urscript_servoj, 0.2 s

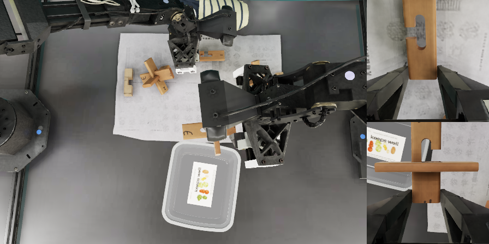R joints 3 -5 7 1 66 -4, -24 -56 245, -4 37 -93, 99 12 1, 27. L joints 27 29 1 -6 52 29, 203 22 33, -1 -17 -98, -100 -3 1, 27. Camera -141 14 790, 22 3 -98, 3 -100 -2
servoj([0.0481, -0.0847, 0.1266, 0.0223, 1.1512, -0.0779]) # right
rq_move(141) # right
servoj([0.4672, 0.4978, 0.0219, -0.1109, 0.9006, 0.5013]) # left
rq_move(141) # left

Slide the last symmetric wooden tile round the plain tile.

rq_move(255) # right
servoj([0.4485, 0.5029, 0.0159, -0.1097, 0.8896, 0.4821]) # left
rq_move(255) # left
